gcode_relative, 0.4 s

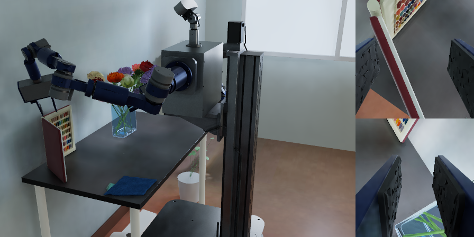R 456 -154 193, 71 56 -42, 70 -50 51, 23. L 622 275 295, 14 -44 -89, -79 -60 17, 51. Base. Camera -493 1564 844, 35 -87 -34, -93 -37 0

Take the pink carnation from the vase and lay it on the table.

T1 G91 G1 X1.1 Y7.9 Z15.6 A-1.1 B0.9 C3.4 S22.0
T2 G91 G1 X-3.4 Y-0.3 Z1.3 A-2.5 B-1.2 C-2.7 S51.8
M100 (base) 0.1 0.0 0.1
